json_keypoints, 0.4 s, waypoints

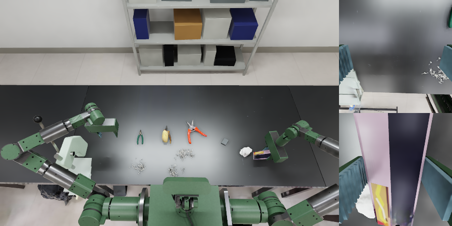R 329 -507 71, 0 0 -100, -99 -12 0, 52. L 391 420 182, 0 1 -100, 4 -100 -1, 86. Camera -89 38 1206, 52 3 -85, 2 -100 -2
{"right": {"points": [329.1, -506.8, 191.4, 364.8, -502.1, 71.4, 293.0, -511.0, 71.4]}, "left": {"points": [391.1, 419.9, 301.7, 393.1, 367.5, 181.5, 389.3, 473.5, 182.0]}}

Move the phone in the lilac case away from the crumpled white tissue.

{"right": {"points": [264.8, -367.9, 198.7, 280.5, -365.6, 78.8, 249.6, -369.5, 78.7]}, "left": {"points": [391.2, 419.7, 301.7, 393.1, 367.5, 181.4, 389.3, 473.4, 182.1]}}
